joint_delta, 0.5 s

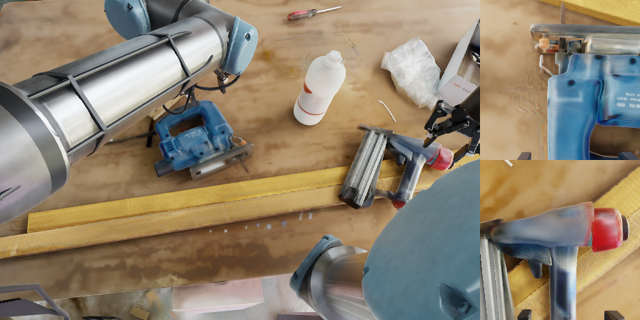R joints 43 -98 120 -103 -92 -192, 338 -468 158, -14 9 -99, -57 -82 0, 58. L joints 54 -65 91 -108 -103 -58, 531 1 106, -24 -11 -97, -41 91 -1, 68. Camera 76 5 755, 40 -9 -91, -9 -99 6

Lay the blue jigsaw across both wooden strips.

R500495479528501500501 L500500500500500500499
